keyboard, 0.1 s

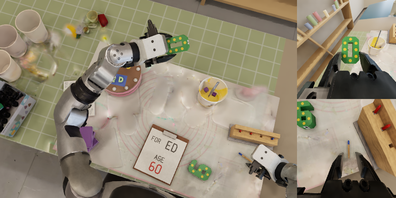R 309 907 50, -40 87 30, 60 0 80, 30. L 58 715 331, 83 44 34, 20 33 -92, 42. Camera 924, 0 97 25, 100 0 0

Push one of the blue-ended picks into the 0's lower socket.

R> f2 L> x42
